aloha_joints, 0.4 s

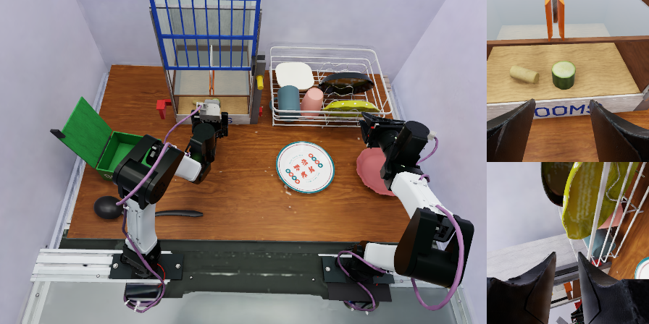R joints -14 74 37 19 -15 86, 404 -326 199, 96 1 -29, -29 0 -96, 24. L joints -28 112 44 65 -25 -1, 469 139 101, 100 -5 -5, -5 -100 0, 60. Camera -168 68 934, 49 -3 -87, 1 -100 5
[-0.493, 1.956, 0.769, 1.131, -0.430, -0.011, 0.70, -0.244, 1.300, 0.651, 0.333, -0.253, 1.499, 0.28]

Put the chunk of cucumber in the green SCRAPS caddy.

[-0.488, 1.988, 0.786, 1.120, -0.446, -0.009, 0.60, -0.244, 1.300, 0.651, 0.333, -0.253, 1.499, 0.28]
